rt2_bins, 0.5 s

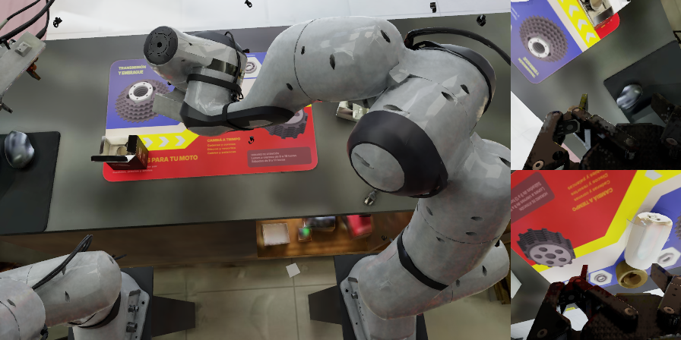R 487 57 152, 28 -15 -95, 41 91 -2, 88. L 427 454 284, 1 1 -100, -84 54 -1, 88. Camera -49 -32 1054, 33 -1 -94, -6 -100 -1

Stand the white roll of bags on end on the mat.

0 139 163 111 126 117 114 0 128 128 128 128 128 128 0
